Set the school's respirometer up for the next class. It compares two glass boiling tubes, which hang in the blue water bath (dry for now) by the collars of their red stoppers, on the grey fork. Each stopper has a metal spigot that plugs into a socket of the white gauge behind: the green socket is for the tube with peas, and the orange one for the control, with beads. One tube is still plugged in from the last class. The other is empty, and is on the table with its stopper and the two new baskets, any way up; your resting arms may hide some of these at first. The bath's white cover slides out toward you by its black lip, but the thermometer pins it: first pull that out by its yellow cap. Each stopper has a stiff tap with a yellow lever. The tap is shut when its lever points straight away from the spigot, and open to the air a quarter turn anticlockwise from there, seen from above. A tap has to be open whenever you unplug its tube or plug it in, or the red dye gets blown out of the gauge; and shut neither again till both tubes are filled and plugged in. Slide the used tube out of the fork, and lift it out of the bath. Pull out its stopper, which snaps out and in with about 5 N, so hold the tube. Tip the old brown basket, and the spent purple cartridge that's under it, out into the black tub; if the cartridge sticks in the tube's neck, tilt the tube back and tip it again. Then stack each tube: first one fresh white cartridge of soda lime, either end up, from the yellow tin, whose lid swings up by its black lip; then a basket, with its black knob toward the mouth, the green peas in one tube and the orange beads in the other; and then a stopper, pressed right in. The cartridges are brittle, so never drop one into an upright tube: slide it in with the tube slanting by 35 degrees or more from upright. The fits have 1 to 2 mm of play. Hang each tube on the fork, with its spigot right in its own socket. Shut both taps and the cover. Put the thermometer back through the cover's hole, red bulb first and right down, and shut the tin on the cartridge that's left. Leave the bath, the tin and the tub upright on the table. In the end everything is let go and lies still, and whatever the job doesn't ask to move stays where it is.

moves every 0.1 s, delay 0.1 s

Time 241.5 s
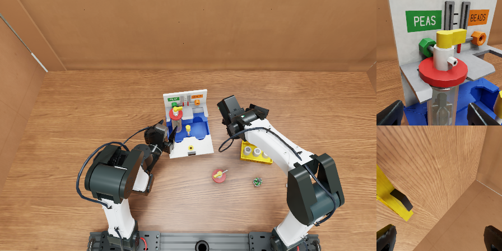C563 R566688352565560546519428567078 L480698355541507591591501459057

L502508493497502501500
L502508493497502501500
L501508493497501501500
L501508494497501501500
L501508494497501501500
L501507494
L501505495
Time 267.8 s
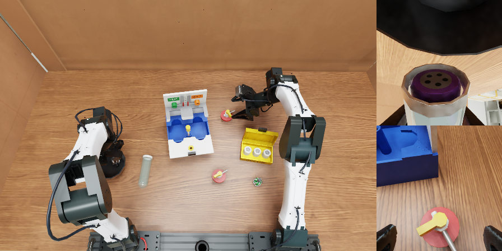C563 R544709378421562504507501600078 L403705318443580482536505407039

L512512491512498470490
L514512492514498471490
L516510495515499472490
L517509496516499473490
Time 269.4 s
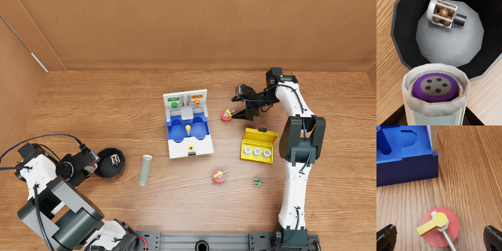C563 R544709378421562504507501600078 L406709312522592532565511425039

L522488507522495476490
L522487508521495478490
L515488511513499489490
L509488514507503500490
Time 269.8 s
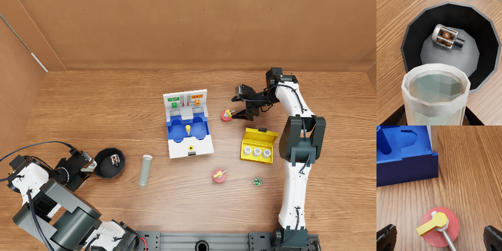C563 R544709378421562504507501600078 L408707313533582546571511430039

L505495511498506507490
L502500508493507512490
L497501506490506516490
L495501503488505517490
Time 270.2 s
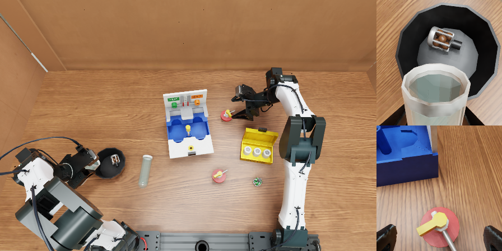C563 R544709378421562504507501600078 L409708315530587538564511424039

L495498502487505518490
L495495501486504518490
L495495501486504519490
L494496500485504519490
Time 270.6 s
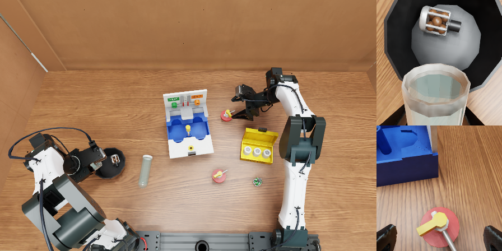C563 R544709378421562504507501600078 L408710315514597521555510417039

L495497499486503518490
L495497499486503518490
L496498498486502518490
L496498499487503518490
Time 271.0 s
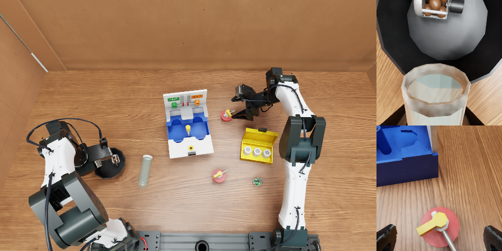C563 R544709378421562504507501600078 L407709316494600506546508412039

L495498499487502518490
L496497499487502518490
L496497500488502519490
L497497500488502520490
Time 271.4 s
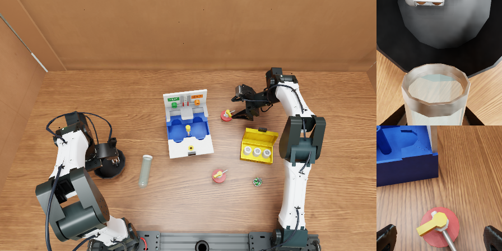C563 R544709378421562504507501600078 L407708317473596494538505408039

L497497500488502521490
L497496500489502521490
L496495500489502523490
L497495500489502524490
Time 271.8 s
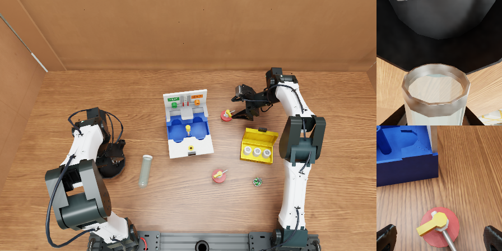C563 R544709378421562504507501600078 L408708318453587485532501405039

L498495501490502525490
L498494501491502526490
L497492501493501522490
L496490501495501519490
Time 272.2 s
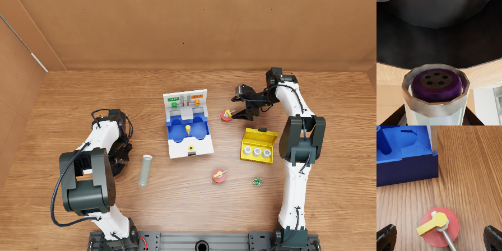C563 R544709378421562504507501600078 L409707319432571479526496404039

L495486502500499513490
L497484501503499508490
L498488500503499504490
L499493499
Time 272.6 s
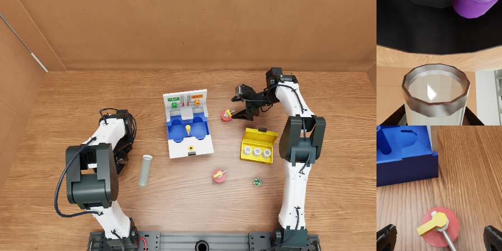C563 R544709378421562504507501600078 L408704320424561478526498403039

L500494499
L500494499
L501495499
L501495498
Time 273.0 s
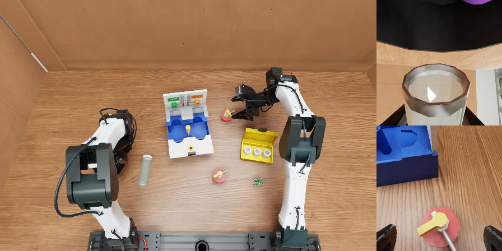C563 R544709378421562504507501600078 L408703320423560479526498403039

L501495499
L500496499
hold
hold
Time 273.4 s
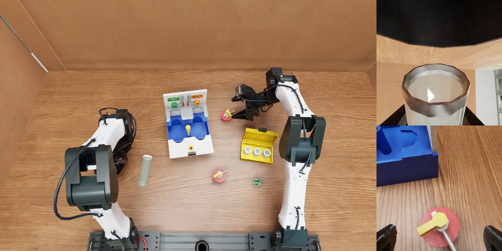C563 R544709378421562504507501600078 L408702320423560479526500403039

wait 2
R506495492498503497500 L498504494501498494490
R513491483496506494500 L496508489501496489490
R519480475495509492493 L496506492504496485490
R523466476497511491493 L497506494505497483490
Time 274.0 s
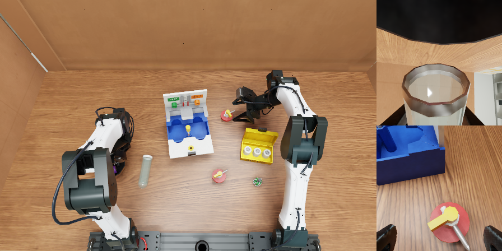C563 R546709374423564503509506599076 L407701319426564479528502404039

R521462478499511491500 L500505498505499483490
R522467476498511491494 L502505498505499482490
R523476471496511490494 L502506498505499482490
R525480468495512489500 L502505500507499481490
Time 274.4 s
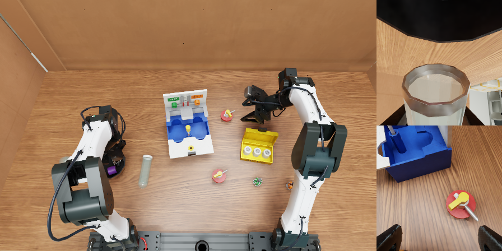C563 R553697367429569510520506598067 L405700318437575481533504406039

R521485474495510491500 L502504502506500485490
R522488473496511490495 L503502503507500484490
R525493468496513489495 L503501502508500483490
R530495463495515488500 L503499501509499481490
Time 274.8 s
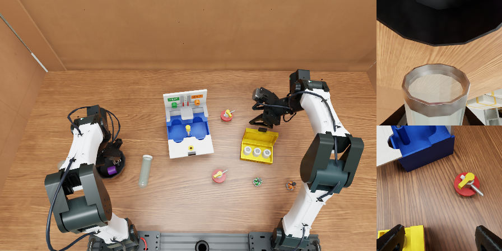C563 R559692359436575514530508595062 L405701316448584483536504407039

R532498465496515487494 L506498503509500481490
R532505465496515487494 L510499505509501480490
R531513464495515487500 L513500505509501480490
R523512473496511490500 L512500505507501484490
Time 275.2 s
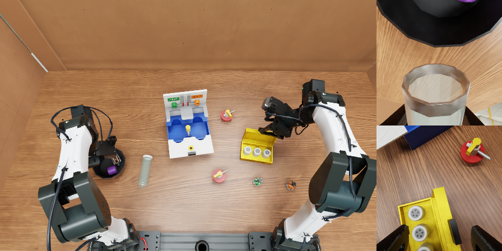C563 R568691347447583520544507589056 L405699315462592489540506409039

R522516475496511491494 L523500508505503484490
R522522473497511490494 L534501511504504483490
R525527467495512490500 L542501513504505481490
R520521473496510491500 L537500514504504484490
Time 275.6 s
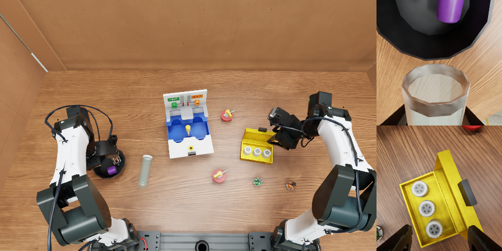C563 R575696339456587522554506584050 L411699315474596490539501408039

R516521479497508492500 L540501513503503484490
R513525481498508493500 L544503512501503483490
R512528480497508494500 L549504511500504481490
R508522485497506495500 L551504511499504479490
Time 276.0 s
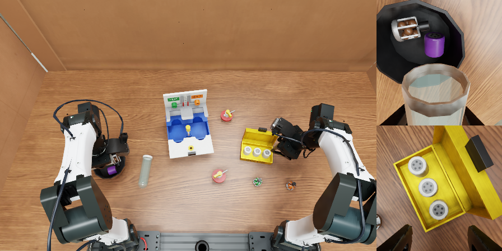C563 R580702333464590524561503579050 L422698317486599491534496406039

R503515493499503496500 L553503511499503479490
R500511498501501497500 L553504511498503479490
R499509497 L554504510498503479490
R499507494 L554503510497503478490
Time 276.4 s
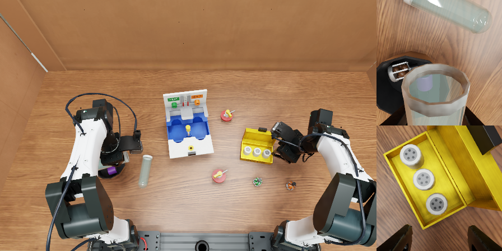C563 R581706332467591525563501578050 L437698318500599489527490404039

R499507494 L554502509497503478490
R499507494 L555502509497502478490
R499507494 L556501508497502478490
R499507493 L557501507496503478490
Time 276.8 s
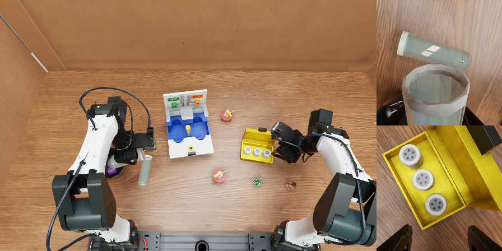C563 R581706332467591525563501578050 L451697320514598487519484403039

R499504495 L547500506496502481490
R499501497 L547500507496502480490
L549500508496502480490
L554500509496503479490
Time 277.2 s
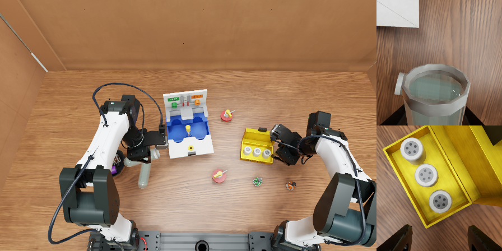C563 R581708331468592524564502577050 L464697321526595484512480403039

L556499509496503478490
L557498508496503477490
L558497508496503477490
L548497506495502480490
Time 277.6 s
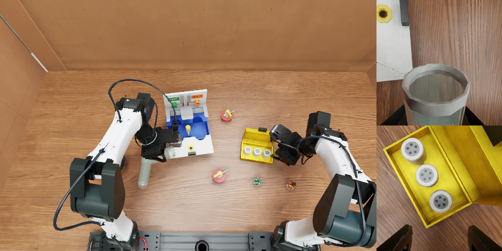C563 R581708331469592524564502577050 L479697322539590479503477403039

L544497506495501481490
L541497506495501482490
L540497506495501482490
L537498505495501483490
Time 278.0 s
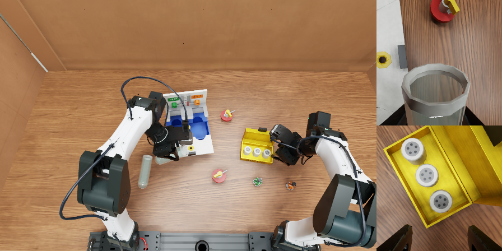C563 R581708331469592524564501577050 L490696323548584476496474403039

L532498505496501485490
L528498504496501486490
L522498503496500488490
L519497503496500490490
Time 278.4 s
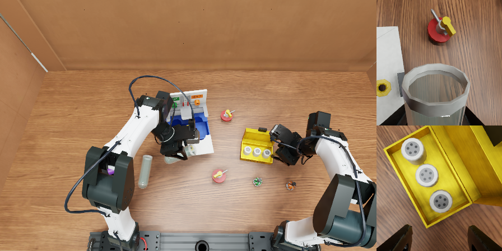C563 R581708331469592524564501577050 L497696323554580474492474404039

L519497503497500490490
L520496503497501490490
L520496502497501490490
L520496502497501490490
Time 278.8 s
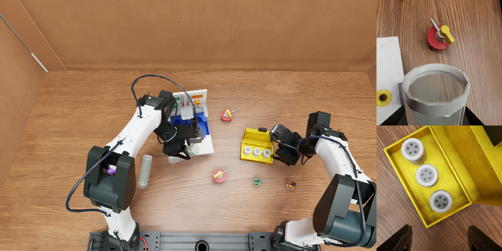C563 R581708331469592524564501577050 L499694323556579473490474404039

L517498502497500491490
L514499502497500492490
L512500503497499492490
L511500502496500492490
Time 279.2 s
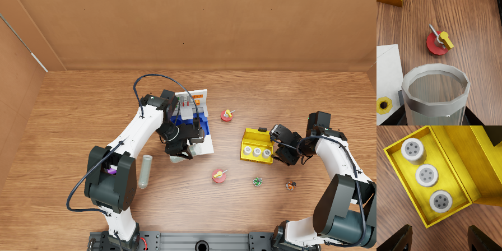C563 R581708331469592524564501577050 L501694323557578473489475404039

L511500502496500493490
L511500502496500493490
L509500501497500494490
L507498500498500495490
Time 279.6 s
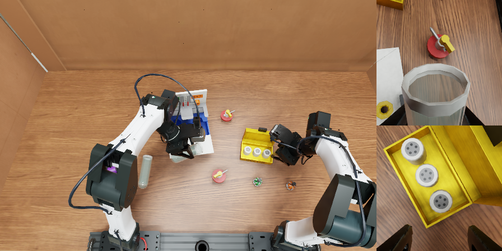C563 R581708331469592524564501577050 L502694324559576472489473404039

L505497500499500496490
L503498501
hold
hold
